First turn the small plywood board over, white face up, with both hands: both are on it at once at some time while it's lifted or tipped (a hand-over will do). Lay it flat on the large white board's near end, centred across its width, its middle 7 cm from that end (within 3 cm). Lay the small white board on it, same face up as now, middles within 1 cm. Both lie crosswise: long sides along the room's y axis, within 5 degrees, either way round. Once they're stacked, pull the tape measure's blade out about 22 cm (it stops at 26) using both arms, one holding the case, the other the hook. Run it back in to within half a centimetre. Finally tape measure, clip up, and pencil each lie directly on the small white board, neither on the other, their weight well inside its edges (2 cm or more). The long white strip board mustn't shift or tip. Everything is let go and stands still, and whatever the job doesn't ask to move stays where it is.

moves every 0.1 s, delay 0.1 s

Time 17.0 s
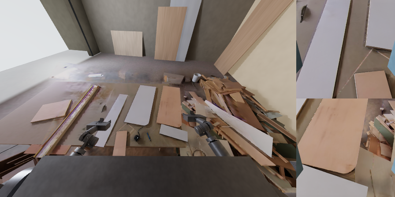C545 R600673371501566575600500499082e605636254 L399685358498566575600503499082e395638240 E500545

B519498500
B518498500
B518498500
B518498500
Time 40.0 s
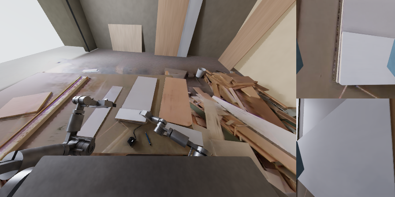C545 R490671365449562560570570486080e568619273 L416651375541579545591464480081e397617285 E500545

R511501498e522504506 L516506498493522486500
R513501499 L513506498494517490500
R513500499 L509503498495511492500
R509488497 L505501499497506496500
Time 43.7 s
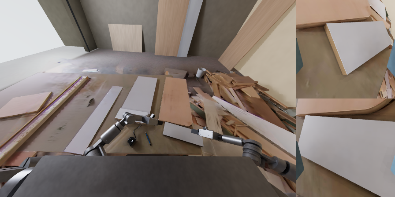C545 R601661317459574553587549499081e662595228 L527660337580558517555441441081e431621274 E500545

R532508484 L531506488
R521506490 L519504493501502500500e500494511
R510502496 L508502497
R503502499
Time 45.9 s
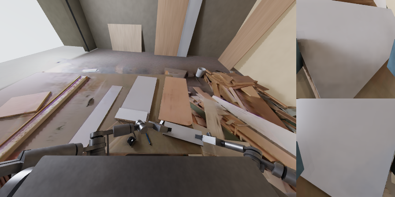C545 R607676315461576552588547498081e662596225 L543674334580558517555442440081e436609289 E500545

hold
hold
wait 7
R497499501 L502500499
R496499501 L503499499
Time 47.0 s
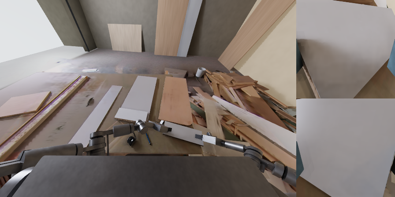C544 R607672312461576552588547498081e662593222 L543671330579558517555443440082e436606284 E500545

R498498501 L502498499
R498496501 L501497499
R498487501 L501488499
R498478501 L501478499
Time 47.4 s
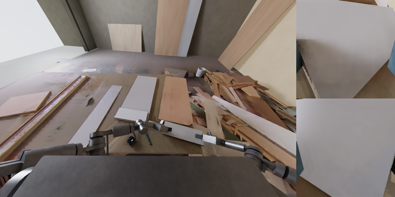C544 R607669312461576551588547498081e663592222 L543668330579559517556443440082e435607284 E500545

R495472502 L498472501e492509492
R492468503 L495468503e493510490
R477477509 L480477508500498499500
R464487515501499501500 L466487511
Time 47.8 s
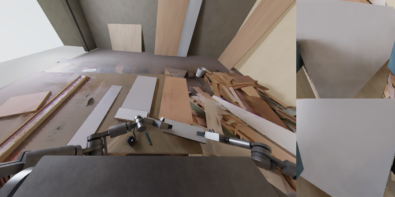C544 R603658313462577552589546498081e663592225 L539656331579559518556443440082e428611283 E500545

R453492519501498502500 L456495514500498500500
R449496521 L451499517e466512494
R445497522502498502500 L449501517500499499500e467511491
R446497522501497501500 L450500517500498499500
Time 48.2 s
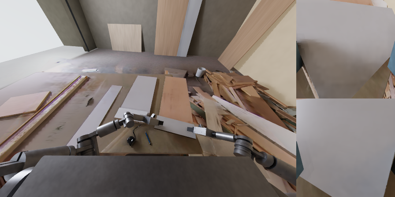C544 R582657322460576551589546501081e652607237 L518655338579558520557442442082e413615282 E500545

R447497521 L450500517500498500500
R446496521501498502500e454527531 L450500517500498500500
R445497521501498502500e452522530 L449500517e467498497
R445497520 L450500517501498500500e469496496
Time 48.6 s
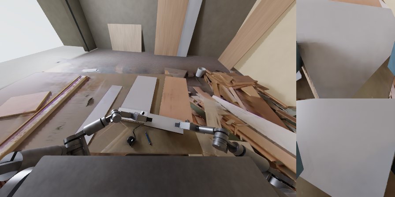C544 R560657330459576550589546503081e634618252 L495655345578559521559442443082e396615282 E500545

R446497520500498501500 L451499517
R446497520500497501500 L449500516500498500500
R446496521 L449499517
R447497520501498501500e453500522 L450500517
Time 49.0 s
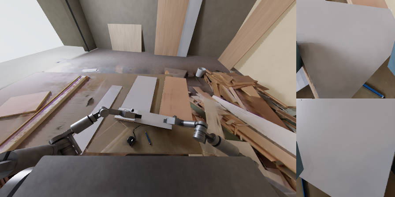C544 R536657340458576549589546505081e613621266 L470655352578558524560442445082e381611281 E500545

R447497519e453497520 L450500517500498500500
R446497519500498502500 L450499517
R446497520 L450499517500498500500
R447497520500498501500 L450499517e489491499
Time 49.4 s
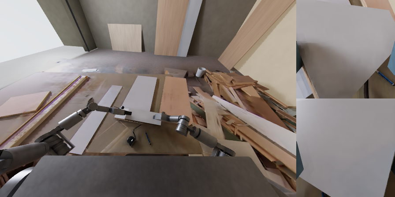C544 R516657348456576548588547507081e596618275 L451654359578558526561442447082e373607282 E500545

R446496519 L450500517500498500500e492490502
R447496519501498500500 L452499517
R455499516 L460501514
R463500513 L468502512500498500500
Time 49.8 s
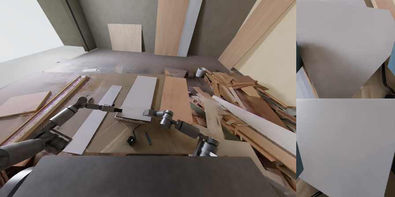C545 R500661361455576548588546509081e583615287 L434659371577558527562442447082e373607289 E500545

R479505506e486485508 L483506507
R492509501e499492506 L496510502
R498509501 L501508500
R498505500 L502505500
